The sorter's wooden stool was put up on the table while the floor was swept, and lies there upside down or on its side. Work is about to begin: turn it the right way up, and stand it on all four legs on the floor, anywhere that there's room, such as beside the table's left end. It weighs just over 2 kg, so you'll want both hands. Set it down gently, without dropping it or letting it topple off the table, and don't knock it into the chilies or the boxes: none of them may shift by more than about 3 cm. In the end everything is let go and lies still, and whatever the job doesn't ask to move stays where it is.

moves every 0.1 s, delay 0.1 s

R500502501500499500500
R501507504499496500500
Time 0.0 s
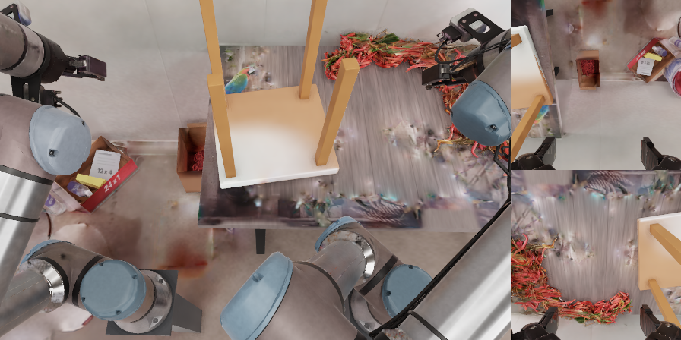C563 R596643366503588547400502503088 L412640372502586550400500504088

R502514509498491500500
R503525515496486499500
R503536522495479499500
R502547527494473499500
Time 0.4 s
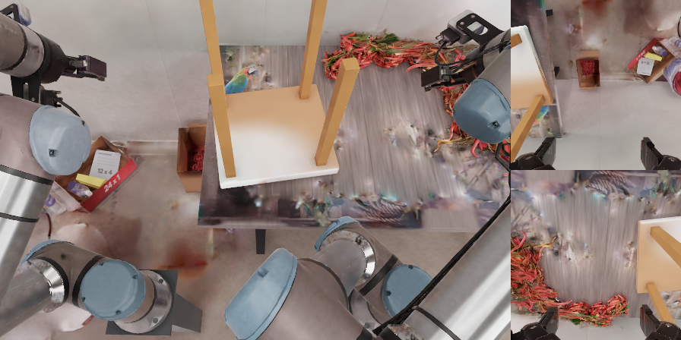C563 R597646368501589546400502497088 L412640372502586550400500504088

R500558531494468499500
R497568533494463500500
R493577534494459500500
R489585534494455501500
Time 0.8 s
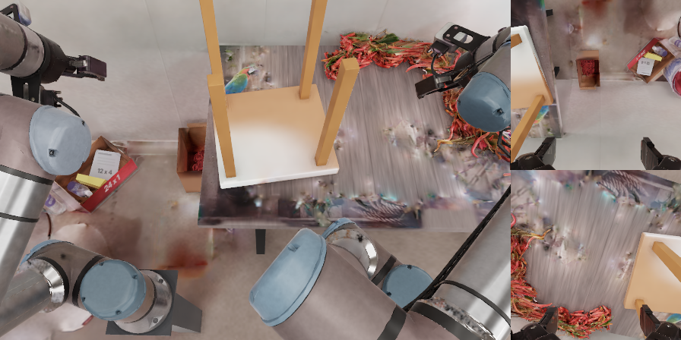C563 R597659375490591540404502472088 L412640372502586550400500504088

R484592532495452502500
R478597529496450503500
R473601524498449505500
R468603519499448506500
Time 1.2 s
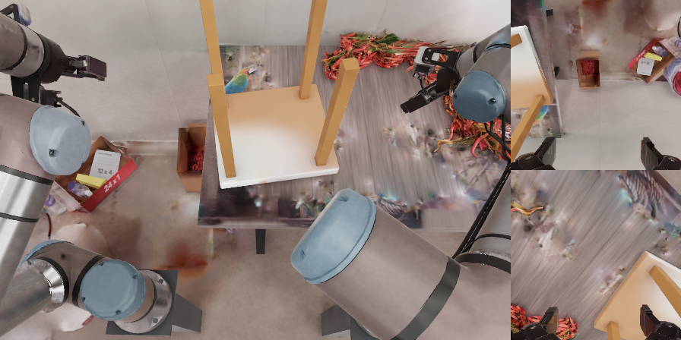C563 R594680383476592529422499438088 L412640372502586550400500504088

R463603513501449507500
R460602507502450508500
R457598501503452510500
R456593496504455510500
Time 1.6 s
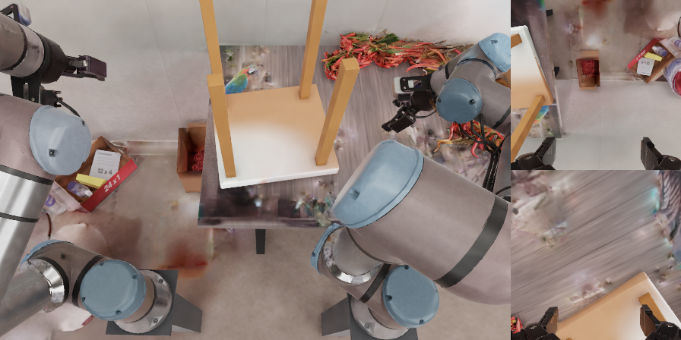C563 R586705387461591515455496411088 L412640372502586550400500504088

R457586491504459511500
R459577488504463511500
R462568486504467510500
R467557486504472509500
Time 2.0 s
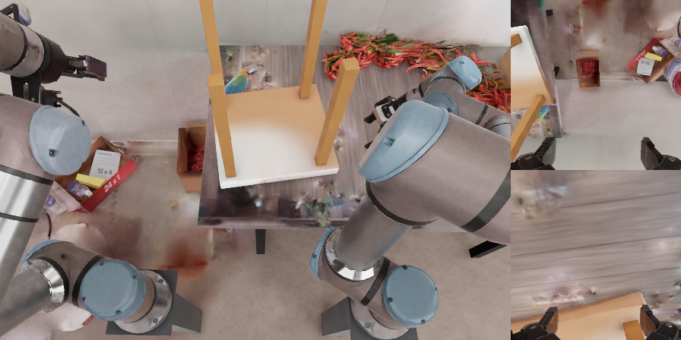C563 R576726386450587502489496401087 L412640372502586550400500504088

R473545487504478508500
R480532490503484506500
R487521493502490504500
R492512496501494502500
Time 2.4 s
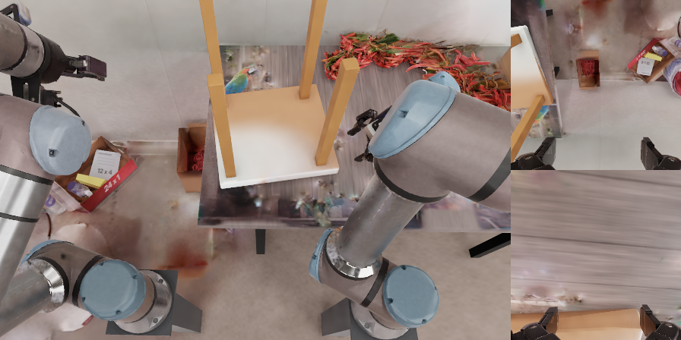C563 R569737383445583494509499400087 L412640372502586550400500504088

R496506498500497501500
R498503499
R499502499
hold
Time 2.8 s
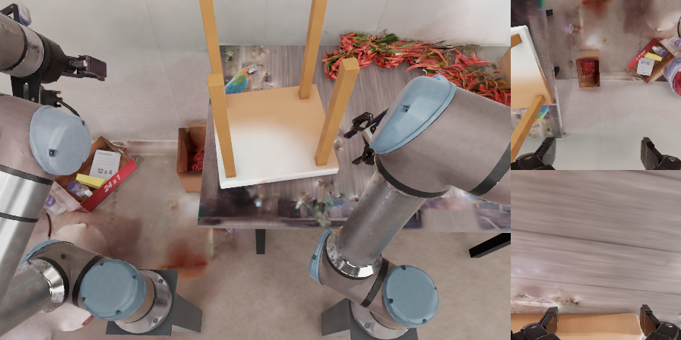C563 R568740382444583493513500401087 L412640372502586550400500504088

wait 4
L501502501499501500500
L503506502496503501500
L507514505492506502500
L512523508486510503500
L517532511480515503500
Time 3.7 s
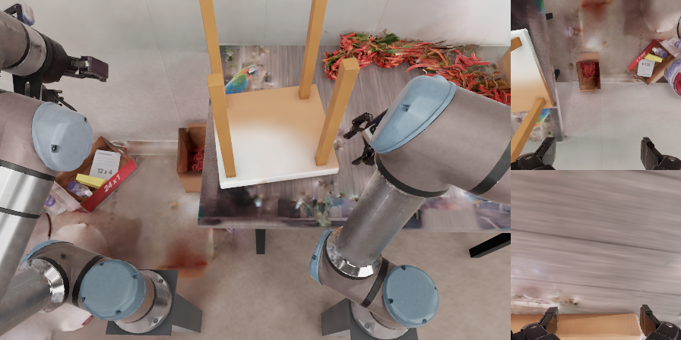C563 R568740382444582492513500401087 L413641373502588548400499506088

L522542513475519502500
L525550514469523500500
L528557515465526497500
L530563515461528493500
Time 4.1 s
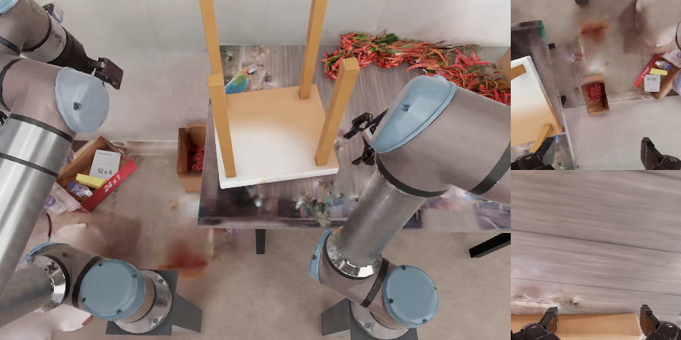C563 R568740382444582492513500401087 L418651375506596529402500521088

L531567516459529488500
L532570516457529482500
L531571518457527476500
L531571520458524470500
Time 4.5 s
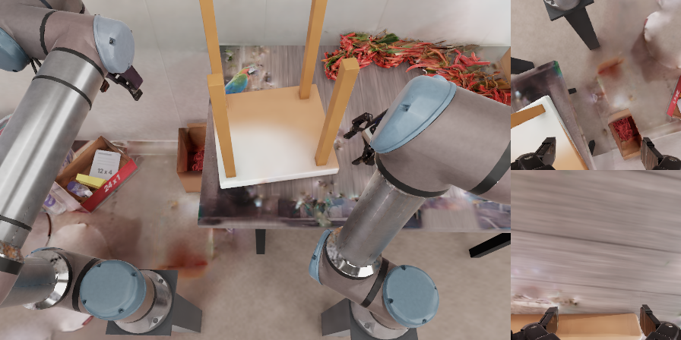C563 R568740382444582492513500401087 L425667379516598493411518541088

L529571523459520465500
L527571527462515460500
L524571532465510457500
L521572538468503454500
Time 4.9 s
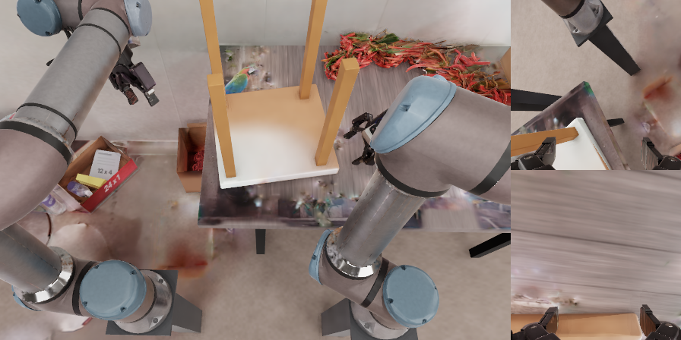C563 R568740382444582492513500401087 L433684384536582455429555544088

L517574543472497454500
L512576547475491455500
L507578550479486457500
L502581550483482460500
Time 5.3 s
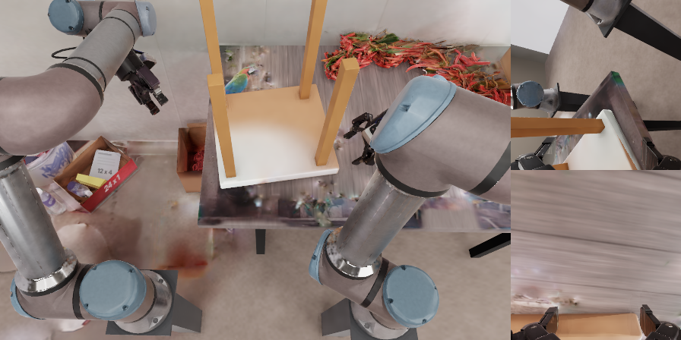C563 R568740382444582492513500401087 L437701393561549438456586526088

L498582549486479464500
L494582546489477469500
L491579542491477474500
L490574536493478479500
